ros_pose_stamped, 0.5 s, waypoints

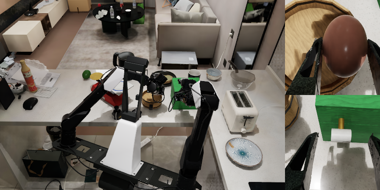R 407 -176 159, 75 33 -57, 40 -92 0, 52. L 454 -9 104, 71 7 -70, 11 -99 1, 43. Camera -623 -373 1003, 71 31 -63, 39 -92 -1
right_pose: {position: {x: 0.4068, y: -0.1757, z: 0.1595}, orientation: {x: -0.868, y: -0.182, z: -0.452, w: 0.094}}
right_gripper: {position: 0.0521}
left_pose: {position: {x: 0.4539, y: -0.0095, z: 0.1035}, orientation: {x: -0.921, y: -0.055, z: -0.384, w: 0.016}}
left_gripper: {position: 0.0432}

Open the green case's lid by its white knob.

right_pose: {position: {x: 0.4262, y: -0.1664, z: 0.1217}, orientation: {x: -0.873, y: -0.181, z: -0.443, w: 0.091}}
right_gripper: {position: 0.0535}
left_pose: {position: {x: 0.4562, y: -0.0062, z: 0.0676}, orientation: {x: -0.921, y: -0.054, z: -0.384, w: 0.022}}
left_gripper: {position: 0.0367}
